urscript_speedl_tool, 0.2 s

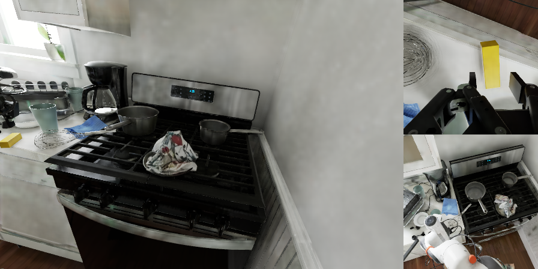R -725 318 578, -5 99 10, -98 -3 -18, 46. Camera 412, 5 43 90, 99 -12 0

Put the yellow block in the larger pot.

speedl(in_tool([0.004, 0.024, 0.014, 0.01, -0.05, -0.19]), a=5)
rq_move(119)
